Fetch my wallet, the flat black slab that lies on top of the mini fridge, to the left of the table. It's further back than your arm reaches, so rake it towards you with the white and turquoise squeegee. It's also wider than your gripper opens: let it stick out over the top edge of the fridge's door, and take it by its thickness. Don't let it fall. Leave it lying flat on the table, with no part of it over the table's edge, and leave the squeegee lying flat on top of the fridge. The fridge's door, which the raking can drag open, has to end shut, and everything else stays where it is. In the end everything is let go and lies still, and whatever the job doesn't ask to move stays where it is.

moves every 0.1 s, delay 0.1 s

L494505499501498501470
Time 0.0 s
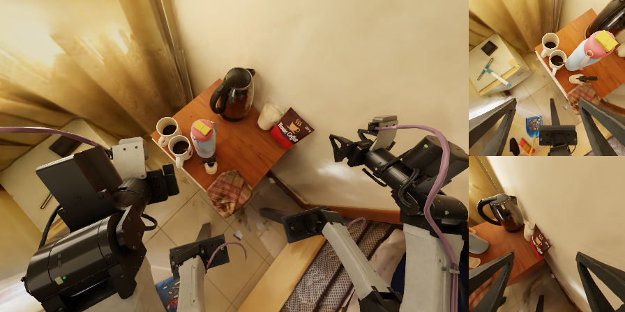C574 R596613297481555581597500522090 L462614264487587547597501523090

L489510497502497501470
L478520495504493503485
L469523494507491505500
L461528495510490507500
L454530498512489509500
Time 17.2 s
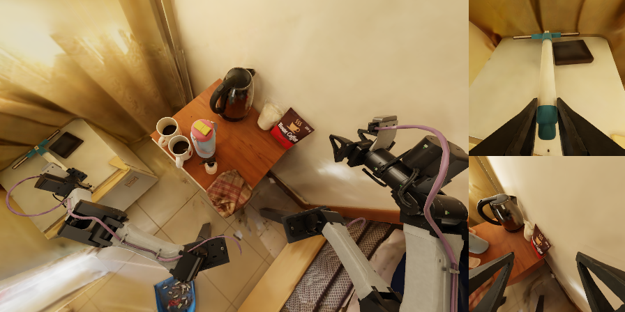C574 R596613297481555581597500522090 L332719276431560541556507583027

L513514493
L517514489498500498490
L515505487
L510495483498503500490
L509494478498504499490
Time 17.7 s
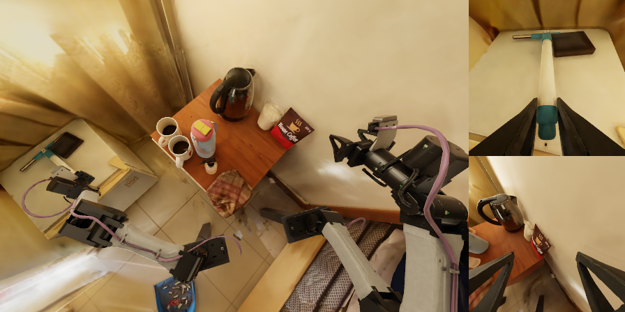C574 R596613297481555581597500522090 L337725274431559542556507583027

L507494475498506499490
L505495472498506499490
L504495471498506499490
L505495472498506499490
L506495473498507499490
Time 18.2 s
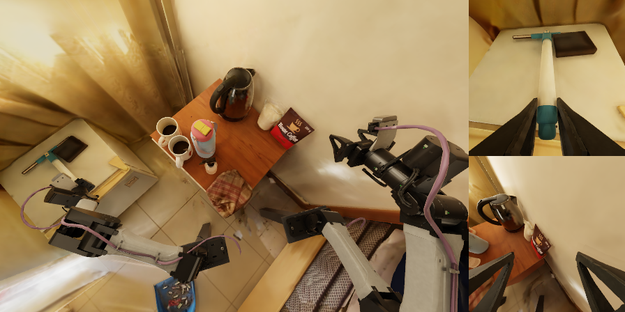C574 R596613297481555581597500522090 L339724266434560546561507579027

L507495474498507499490
L508495474498507499490
L508495475498507499490
L509496475498506499490
L509496475499506499490
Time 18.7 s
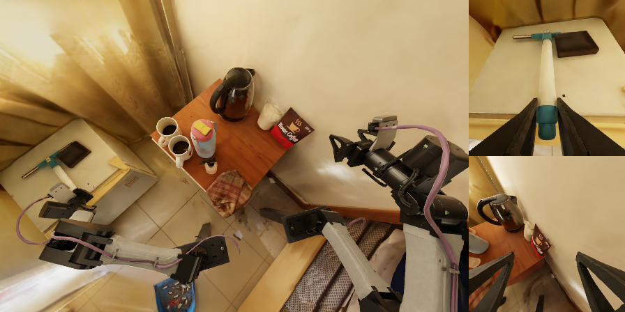C574 R596613297481555581597500522090 L341724256437560549566508574027

L509497474499506498490
L509497474499506498490
L510496474499506498490
L511496474499506498490
L512497475499506497490
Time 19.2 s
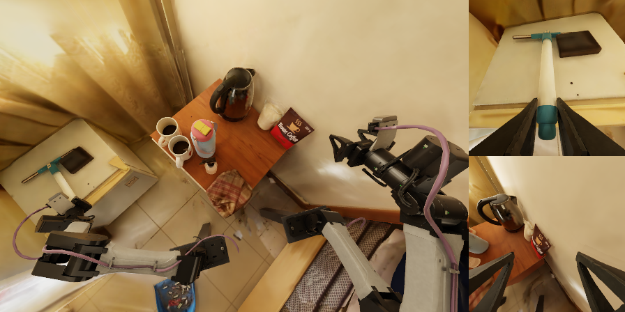C574 R596613297481555581597500522090 L342723247439560552570510571027

L512498476499506497490
L513498476500506497490
L514498476500506496490
L516499476500506496490
L516499477500505496490
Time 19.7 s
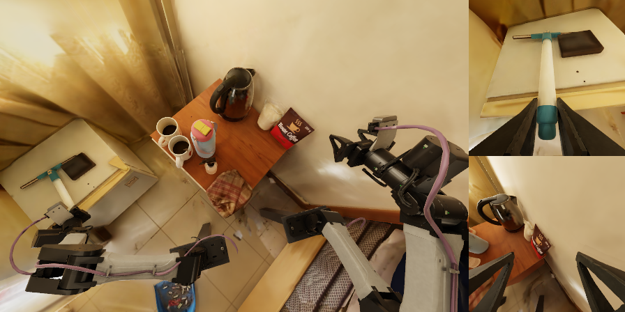C574 R596613297481555581597500522090 L343723237441559554573512567027

L517500477500505495490
L517500477501505495490
L518501477501505495490
L519501477501505494490
L520501478501505494490
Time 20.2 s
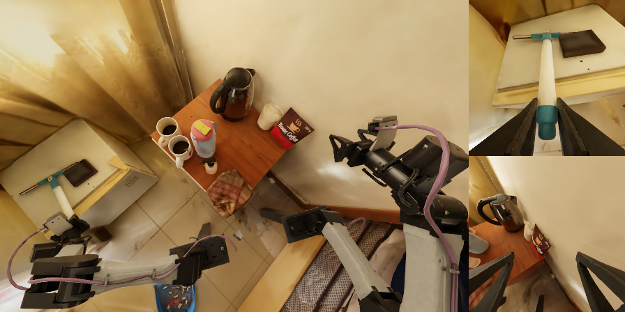C574 R596613297481555581597500522090 L344723228442559556575513565027

L520501478501504494490
L521502478501504494490
L522503478501504494490
L522503479501504494490
L523504479501504493490
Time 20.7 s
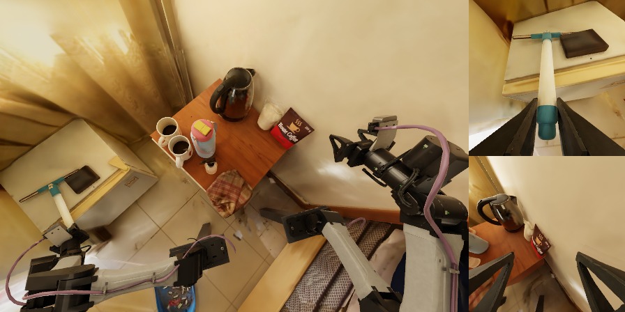C574 R596613297481555581597500522090 L346723218443559557577514563027

L524504479501503493490
L525505479502503493490
L526505480502503492490
L525506481502503492490
L524505486502503492490
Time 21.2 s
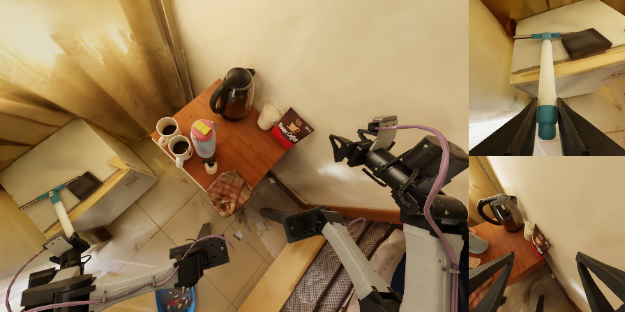C574 R596613297481555581597500522090 L348723209443559558577515562027

L523505490502502492490
L522505496502502492490
L521505500502502492490
L520506501502502492490
L520506502502502491490
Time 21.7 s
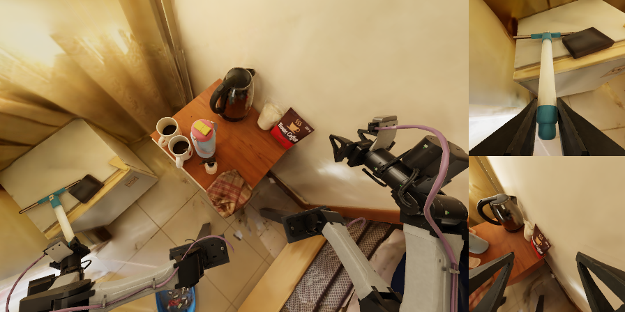C574 R596613297481555581597500522090 L349723206443558558578516561027

L520506502502501491490
L520506502502501491490
L520506502502501491490
L520506502502501491490
L520506502502501491490
L517506501502501492490
L513507501502501493490
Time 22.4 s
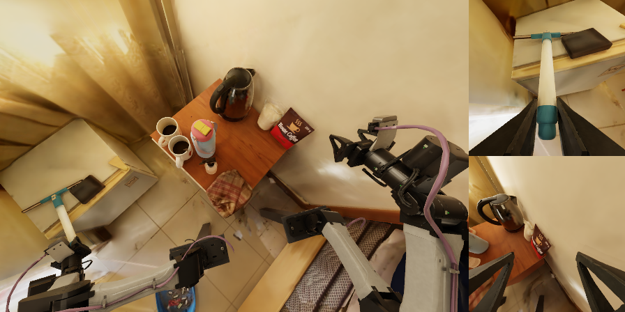C574 R596613297481555581597500522090 L351722206445560558578514560027

L510507502502501495490
L509506502502501495490
L508506502501501496490
L507505502501500496490
L506505502501500496490
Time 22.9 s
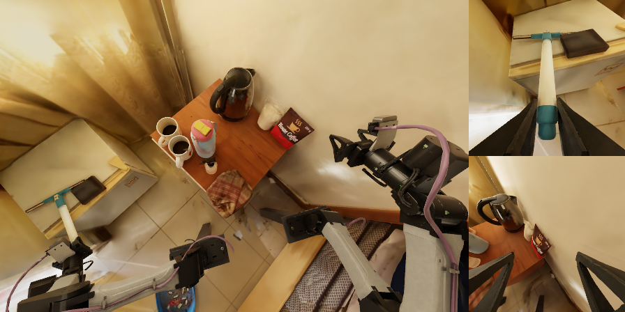C574 R596613297482555581597500522090 L353723206446560559579512560027

L506505502501500496490
L506505502501500496490
L506505502501500496490
L506505502501500496490
L506505502501500497490
L504504501
L503504501
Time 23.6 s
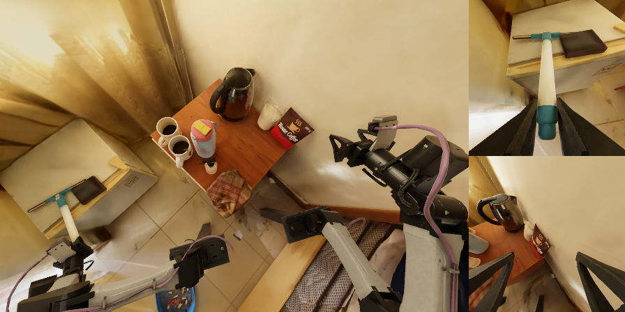C574 R596613297482555581597500522090 L354723206447561560579510560027

L503503501
L503503500
L502503500
L504503498
L506503495
L509503491
L510502488
L510501486
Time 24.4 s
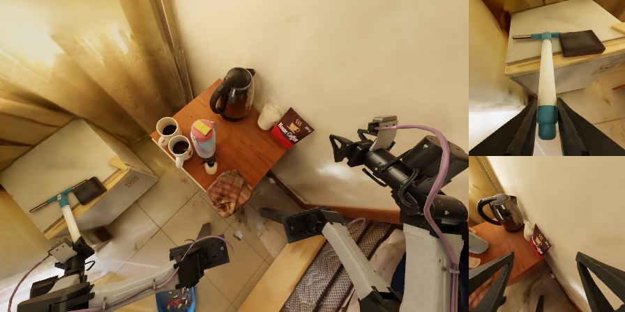C574 R596613297482555581597500522090 L355724205448561560579508560027

L510500485
L509499485498500500490
L509498485
L508498485
L507499486
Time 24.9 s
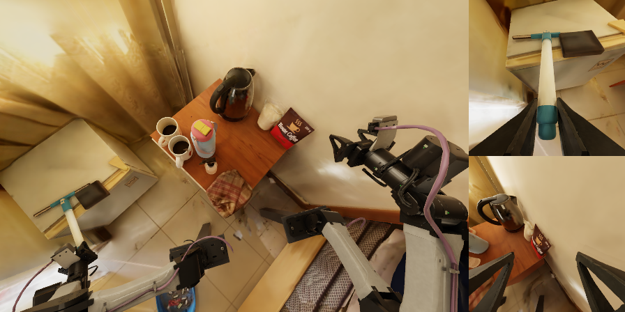C574 R596613297482555581597500522090 L359723200449562560579507561027

L506499488
L505499491
L503499494
L501499496
L500500497
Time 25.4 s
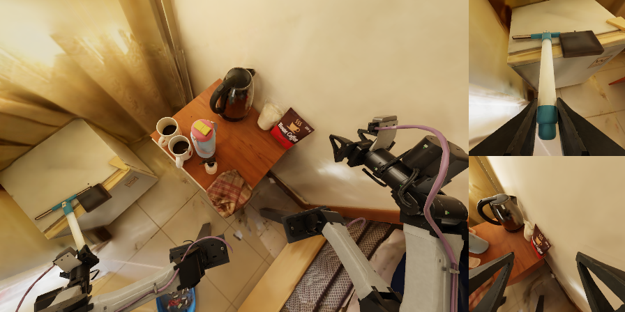C574 R596613297482555581597500522090 L361723197449562560579507560027

L500500497
L500500497
L500500497
L500500497
L500500497
L500500498
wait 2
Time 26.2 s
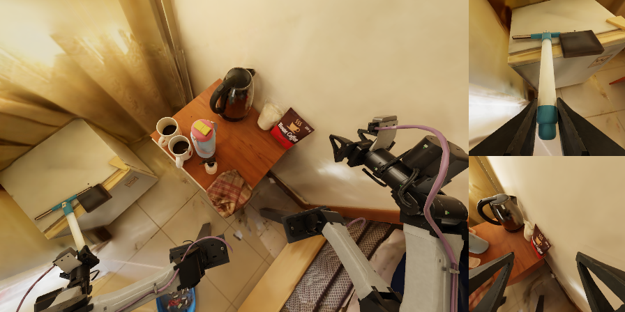C574 R596613297482555581597500522090 L362723197449562560580508560027

hold
L497497503
L494493506
L489487513501500501490
L485482518
L483481529503499502490
L482480538504498502490
L484484543505496503490
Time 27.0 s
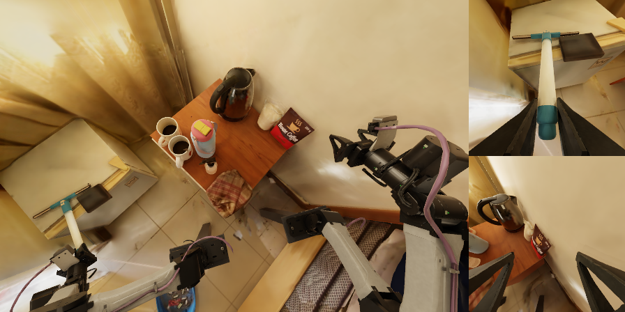C574 R596613297482555581597500522090 L360721201449563559580508560027

L487488543505494503490
L487492542505492503490
L485492542505490504490
L482489544506489506490
L481489547506489506490
